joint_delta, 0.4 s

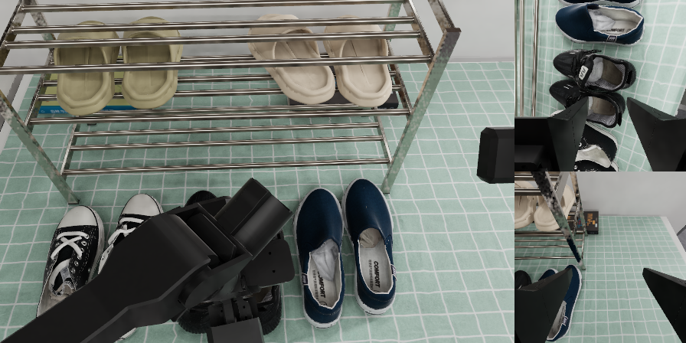R joints 0 72 83 -52 1 0, 349 -301 316, 75 -2 -66, -1 -100 1, 86. L joints -48 83 76 -63 -9 35, 233 82 187, 34 -15 -93, -93 -18 -31, 46. Camera 8 58 746, 58 -2 -81, -3 -100 0

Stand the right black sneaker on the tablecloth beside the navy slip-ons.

L582496643362530579500
